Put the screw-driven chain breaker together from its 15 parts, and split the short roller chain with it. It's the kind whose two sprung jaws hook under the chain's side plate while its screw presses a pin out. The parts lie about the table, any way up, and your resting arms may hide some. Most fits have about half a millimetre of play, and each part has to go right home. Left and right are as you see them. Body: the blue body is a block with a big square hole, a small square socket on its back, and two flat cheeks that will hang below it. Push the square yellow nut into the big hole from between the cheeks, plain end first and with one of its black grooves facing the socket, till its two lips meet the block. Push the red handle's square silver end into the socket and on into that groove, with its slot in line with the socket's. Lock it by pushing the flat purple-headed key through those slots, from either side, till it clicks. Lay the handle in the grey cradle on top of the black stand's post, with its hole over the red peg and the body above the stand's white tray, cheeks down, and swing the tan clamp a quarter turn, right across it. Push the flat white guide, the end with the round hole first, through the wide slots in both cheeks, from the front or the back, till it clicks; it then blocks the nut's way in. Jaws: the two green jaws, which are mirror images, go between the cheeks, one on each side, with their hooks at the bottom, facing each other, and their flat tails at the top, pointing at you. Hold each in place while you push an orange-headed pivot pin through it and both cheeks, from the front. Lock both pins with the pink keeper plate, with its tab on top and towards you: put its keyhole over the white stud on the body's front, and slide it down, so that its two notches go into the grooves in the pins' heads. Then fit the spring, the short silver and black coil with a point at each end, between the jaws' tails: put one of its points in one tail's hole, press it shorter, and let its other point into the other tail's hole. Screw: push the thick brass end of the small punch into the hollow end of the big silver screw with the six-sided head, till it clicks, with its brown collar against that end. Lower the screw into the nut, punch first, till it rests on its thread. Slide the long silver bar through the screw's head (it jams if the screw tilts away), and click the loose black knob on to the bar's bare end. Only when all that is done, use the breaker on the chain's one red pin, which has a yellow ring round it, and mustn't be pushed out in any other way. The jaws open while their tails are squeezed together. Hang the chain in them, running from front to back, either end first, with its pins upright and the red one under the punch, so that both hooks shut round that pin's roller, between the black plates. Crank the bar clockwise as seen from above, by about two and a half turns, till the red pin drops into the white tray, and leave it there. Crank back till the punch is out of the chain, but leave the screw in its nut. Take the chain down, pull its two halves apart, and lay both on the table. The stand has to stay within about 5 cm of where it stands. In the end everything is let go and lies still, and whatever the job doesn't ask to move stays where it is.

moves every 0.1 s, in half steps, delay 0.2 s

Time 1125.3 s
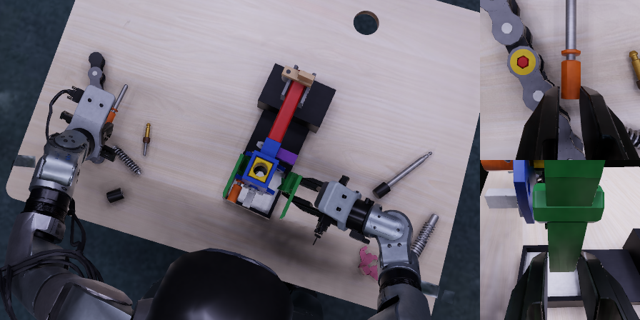C581 R517741279414530541543498590020e550699226 L440761310517586548591505458013e430700248

R498508490
R498508490
R497510486494498500490
R496514483494498500490
R495516481491496498490
R496516483493498498490
